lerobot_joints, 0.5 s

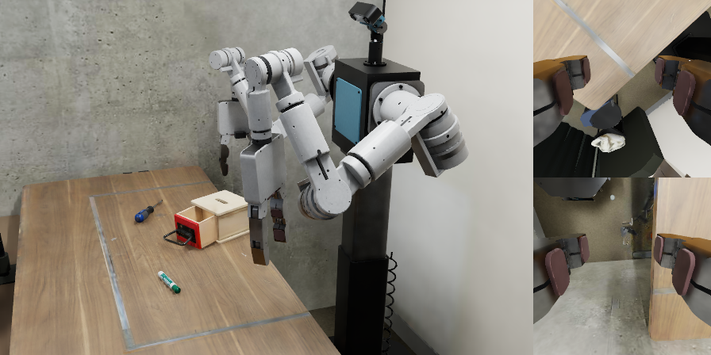R joints 153 -108 -63 -99 120 -142 37, 352 -440 90, 1 0 -100, 100 -1 1, 101. L joints -149 -73 113 -106 -70 149 -23, 437 443 193, -9 -1 -100, -65 -75 7, 102. Torso joints 338. Base. Camera 761 1749 873, -22 -91 -34, -97 23 0
{"right_j1.pos": 153.3, "right_j2.pos": -107.7, "right_j3.pos": -62.9, "right_j4.pos": -99.4, "right_j5.pos": 119.9, "right_j6.pos": -142.3, "right_j7.pos": 37.1, "right_grip.pos": 100, "left_j1.pos": -149.4, "left_j2.pos": -73.2, "left_j3.pos": 112.8, "left_j4.pos": -106.1, "left_j5.pos": -70.0, "left_j6.pos": 149.3, "left_j7.pos": -23.0, "left_grip.pos": 100, "t1.pos": 338.0, "forward.pos": 0.0, "left.pos": 0.0, "turn_left.pos": 0.0}

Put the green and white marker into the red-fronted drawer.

{"right_j1.pos": 153.3, "right_j2.pos": -107.7, "right_j3.pos": -62.9, "right_j4.pos": -99.4, "right_j5.pos": 119.9, "right_j6.pos": -142.3, "right_j7.pos": 37.1, "right_grip.pos": 100, "left_j1.pos": -149.4, "left_j2.pos": -73.2, "left_j3.pos": 112.8, "left_j4.pos": -106.1, "left_j5.pos": -70.0, "left_j6.pos": 149.3, "left_j7.pos": -22.9, "left_grip.pos": 100, "t1.pos": 338.0, "forward.pos": 25.5, "left.pos": -0.5, "turn_left.pos": -2.7}
